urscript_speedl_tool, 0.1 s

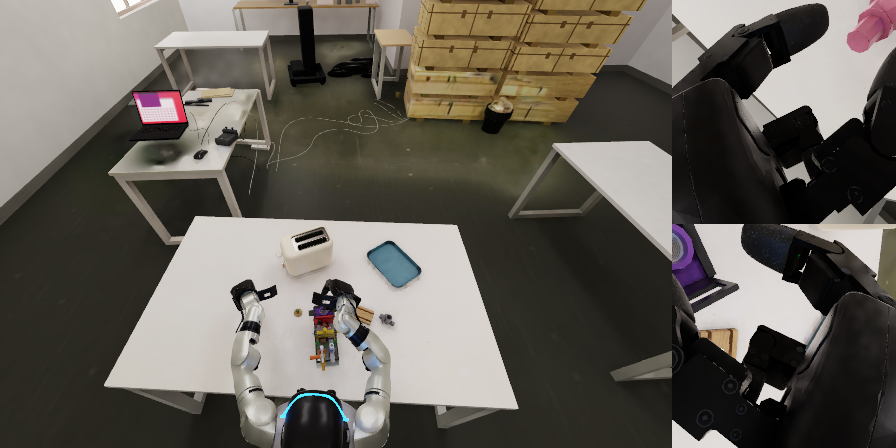R -42 919 450, -50 86 -7, -11 1 99, 43, tips 3 58 133, 1 111 128, -40 44 61. L -323 1000 493, 11 99 -1, 41 -6 -91, 40, tips -4 -62 132, -5 -109 135, -41 -42 56. Camera 1088, 0 74 67, 100 0 0

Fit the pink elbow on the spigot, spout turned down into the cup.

speedl(in_tool([0.000, 0.000, 0.000, 0.00, 0.00, 0.00]), a=5) # right
rq_move(119) # right
set_thumb([0.000, 0.000, 0.000]) # right
set_index([0.000, 0.000, 0.000]) # right
set_middle([0.000, 0.000, 0.000]) # right
speedl(in_tool([0.012, 0.001, -0.001, -0.04, 0.06, 0.02]), a=5) # left
rq_move(160) # left
set_thumb([0.000, 0.000, 0.000]) # left
set_index([0.000, 0.000, 0.000]) # left
set_middle([0.000, 0.000, 0.000]) # left
